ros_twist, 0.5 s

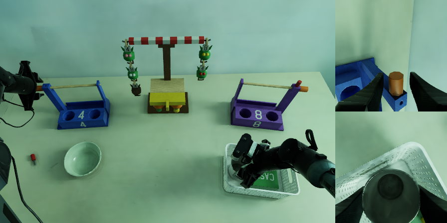R 271 -242 77, 23 29 -93, 82 -57 3, 74. L 536 463 163, 57 4 -82, 82 5 58, 42. Camera 16 -12 766, 56 1 -83, 0 -100 -2

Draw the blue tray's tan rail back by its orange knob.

right_twist: {linear: {x: 0.001, y: 0.000, z: -0.005}, angular: {x: 0.00, y: 0.02, z: 0.02}}
right_gripper: {position: 0.052}
left_twist: {linear: {x: 0.000, y: 0.000, z: -0.001}, angular: {x: 0.00, y: 0.00, z: 0.00}}
left_gripper: {position: 0.012}
